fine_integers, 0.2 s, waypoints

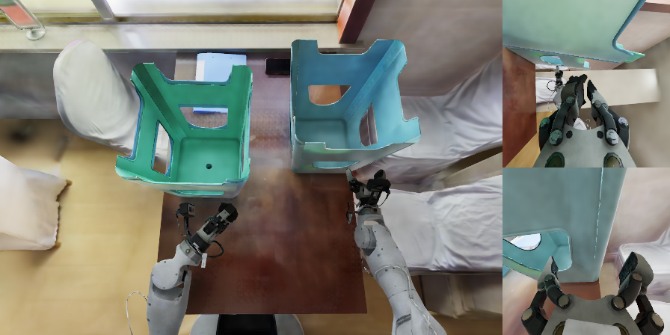R 632 -425 187, 100 0 0, 0 -99 -12, 117. L 455 46 356, 73 -67 12, -5 12 99, 0. Camera 303 -13 1205, 31 0 -95, 0 -100 0
63150,-42521,18741,-21553,1244,-21591,11743,45484,4634,35605,13389,6318,6292,0

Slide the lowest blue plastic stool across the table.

64387,-42602,18997,-21517,1305,-21621,11828,45490,4617,35620,13396,6319,6280,0
